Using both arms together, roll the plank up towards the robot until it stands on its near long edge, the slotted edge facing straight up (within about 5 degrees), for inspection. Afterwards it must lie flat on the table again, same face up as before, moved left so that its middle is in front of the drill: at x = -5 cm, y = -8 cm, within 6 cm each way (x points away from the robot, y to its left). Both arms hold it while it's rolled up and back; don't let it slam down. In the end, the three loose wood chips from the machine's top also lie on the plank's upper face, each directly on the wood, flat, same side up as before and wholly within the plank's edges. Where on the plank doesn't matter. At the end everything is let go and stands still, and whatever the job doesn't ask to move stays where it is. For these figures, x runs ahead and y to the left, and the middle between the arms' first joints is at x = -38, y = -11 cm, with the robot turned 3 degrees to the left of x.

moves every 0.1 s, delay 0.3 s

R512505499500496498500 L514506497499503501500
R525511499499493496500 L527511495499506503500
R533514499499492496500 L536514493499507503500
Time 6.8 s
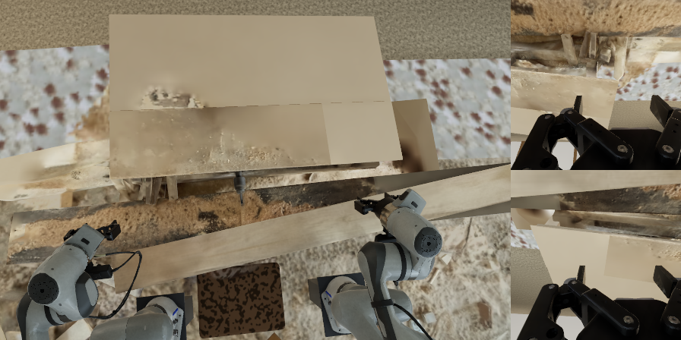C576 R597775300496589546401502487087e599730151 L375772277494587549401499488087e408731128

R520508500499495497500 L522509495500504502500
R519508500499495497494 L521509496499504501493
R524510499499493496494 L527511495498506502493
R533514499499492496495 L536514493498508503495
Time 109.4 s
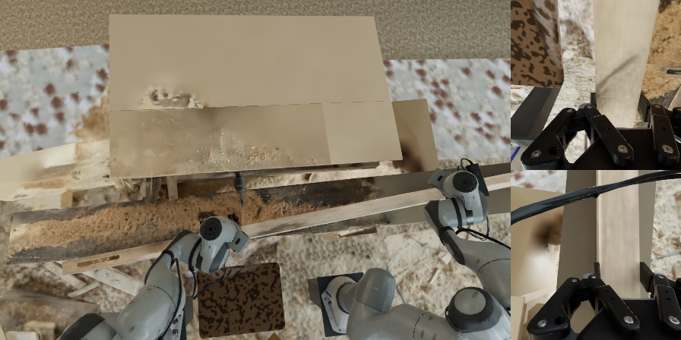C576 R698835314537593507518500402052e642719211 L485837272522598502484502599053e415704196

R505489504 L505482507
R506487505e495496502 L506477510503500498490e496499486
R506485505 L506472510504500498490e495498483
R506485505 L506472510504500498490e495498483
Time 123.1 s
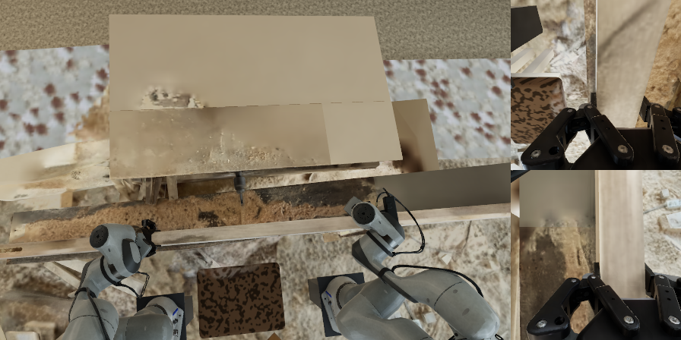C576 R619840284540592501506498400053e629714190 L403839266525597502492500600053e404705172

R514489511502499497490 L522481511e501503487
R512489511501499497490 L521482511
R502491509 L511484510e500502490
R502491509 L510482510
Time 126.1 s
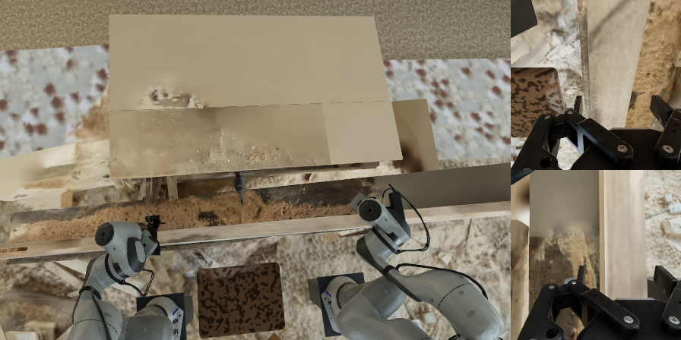C576 R624837288541591502507499400088e630715189 L410835269525597503492499600087e405706170

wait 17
R515501501500499503500 L485501499500500501500
R530501502500499506500 L471502497500500502500
R536501502500499508500 L465503496
R532502502500499507500 L468503496499500502500
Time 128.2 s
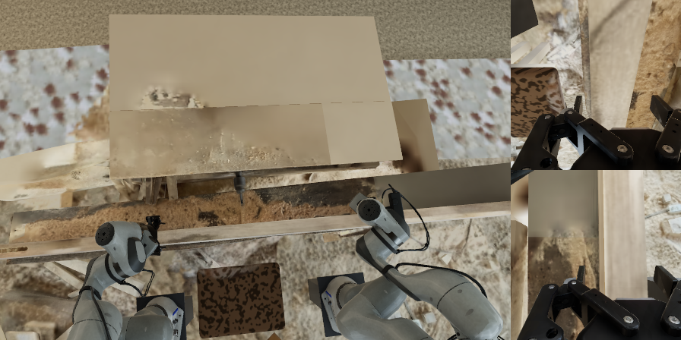C576 R625837288540592501507499400088e630715189 L408835269525597503492499600087e405706170

R532503502500499506500 L467504497499500503500
R533502503500499506500 L467503498500500503500
R533502502500499507500 L468503498500500502500
R532502503500499507500 L466503497500500503500
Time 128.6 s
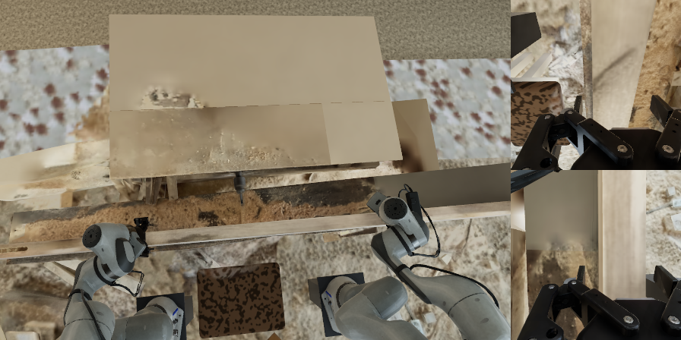C576 R640838289530595501507499400088e632718184 L394836267521598503492499600087e405705171

R530502503500499507500 L467503497
R530503503499499507500 L467503498500501502500
R531503503499499507500 L466503498499501502500
R531502503499500507500 L467503498499500503500
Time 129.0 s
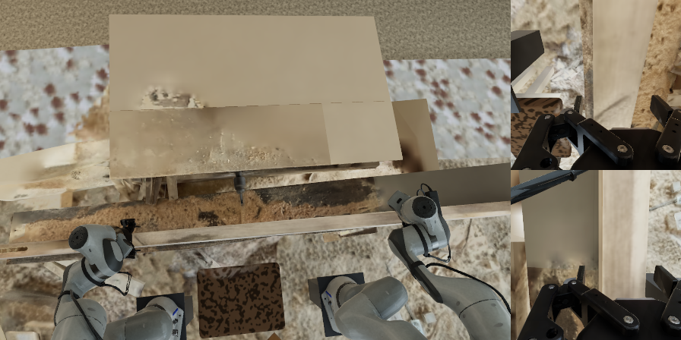C576 R654838290521598502508500400088e635720183 L381837266518598503491499600087e405704175

R530503502500499507500 L468503497
R529503502499499507500 L469503497500500502500
R530503501499499507500 L468503497500500502500
R517502501499499504500 L481502500
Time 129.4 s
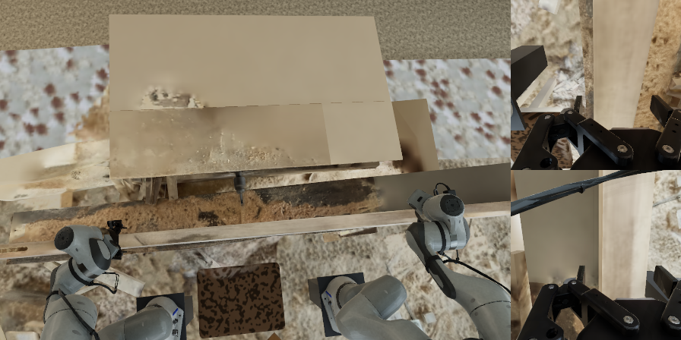C576 R666839291513599501508500400088e640723184 L368839265515599502492500600087e403704180

R511502501500500503480 L486501500500500502480
R511502500500500503480 L485501499500500502480
R515502501500499504483 L483501498500500501483
R512502501499499504493 L487502499500500500492
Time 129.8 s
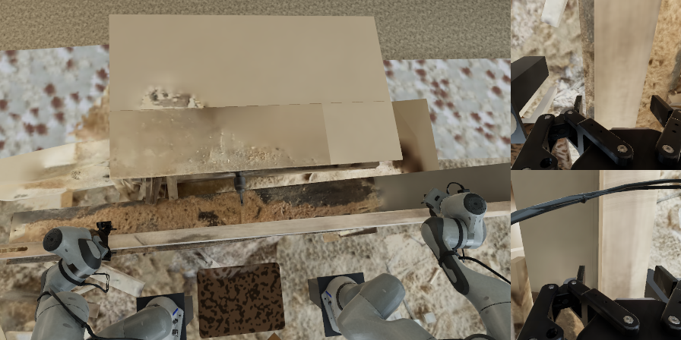C576 R675840292507600501508500400085e645726185 L359839264513599502491500600085e401703183

R508502501499499503500 L490501500
R507502500 L491501500500500501500
R506502500500500502500 L491501500
R506503499 L492501500
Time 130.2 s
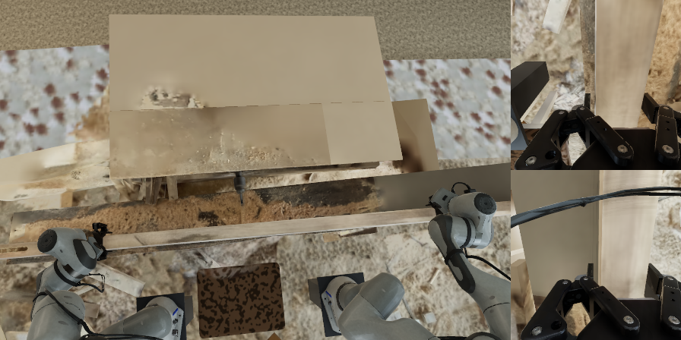C576 R681840292503600500509500400068e647728186 L354840263512599502491500600067e400703185

R506502500500499503500 L492501500
R504502500 L493500500500501501500
R502501500500499502460 L496500500500501501460
R499502499499500501460 L498500501500500501460
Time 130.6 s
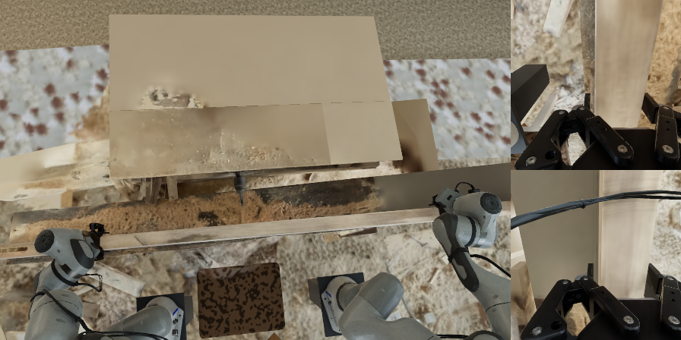C576 R683840292501600501508501400068e648729186 L351840263511599501491500600067e399703186

R498502499499500500460 L499500501500500500460
R499502500500500500460 L499500501500500500460
R500500500500500500460 L500500500500500500460
R500500500500500500460 L500500500500500500460
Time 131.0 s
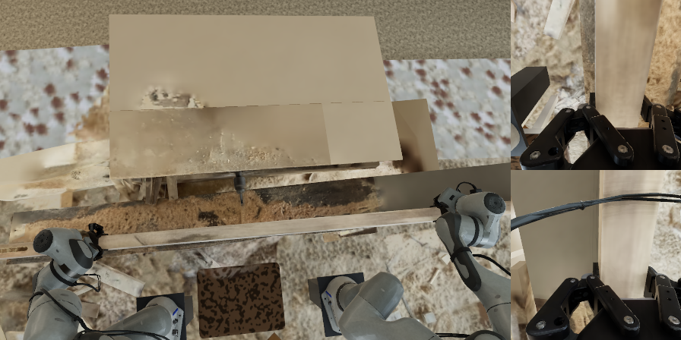C576 R684840292500600500509500400053e649730186 L350840262511599501491500600053e399703186

R500500500500500500460 L500500500500500500460
hold
R500498501 L499498501
R500497501 L498496502
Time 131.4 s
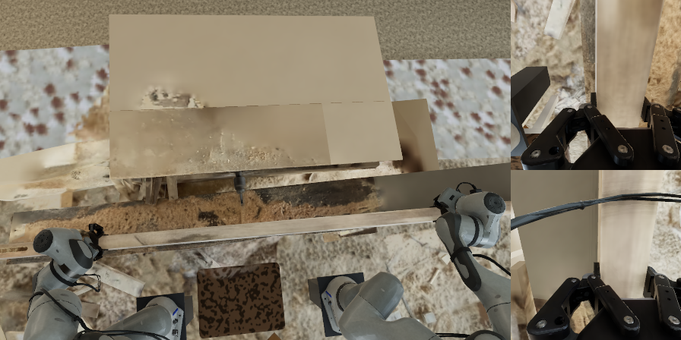C576 R684840292500600500509500400053e649730186 L350840262510599501491500600053e399703186

R501495502 L498495503501500501490
R501494502501500499490 L497493504
R501493503 L496491504
R502491503 L496490505
R502490504 L495488506
R502488504 L495487506502500501490
R502486504 L495485506
R502485504 L495483506
R503482504 L495480506
R504480504 L496478507
R504479504 L497478507
R504479504 L496479507
R501481503 L494481507
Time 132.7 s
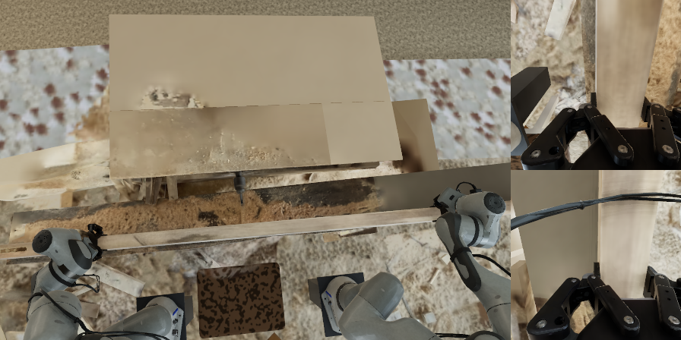C576 R684839292499600500509500400053e649730186 L350838262510599501491500600053e399703185

R499483502 L491483507
R495485501 L487484507
R492485500 L484484507
R488486499 L480485508
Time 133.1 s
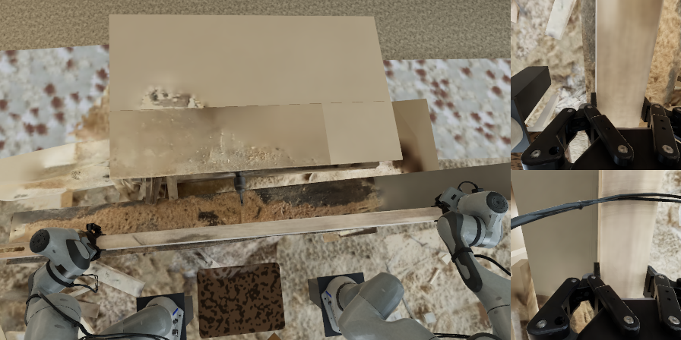C576 R683837292499600500509500400053e648729185 L349836262510599501491500600053e400703184

R486486499 L478485509
R483487498501501499490 L474486509502501501490
R481487497 L472486509
R477487495 L468485509
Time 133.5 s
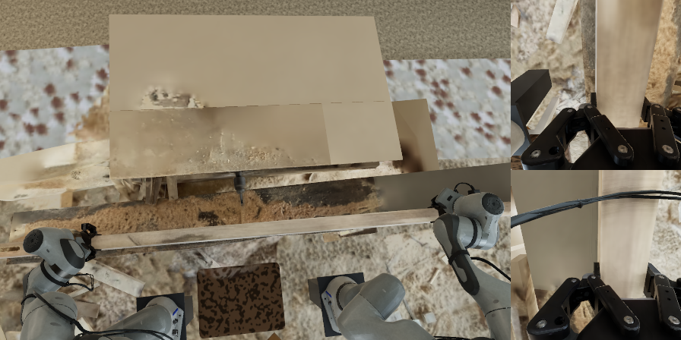C576 R677836290499600500508500400053e645728182 L343836262510599501492500600053e398703186

R475488495502501498490 L466485509
R477488496 L468485509502501500490
R481488497 L472485509
R488488499502501499490 L479486508
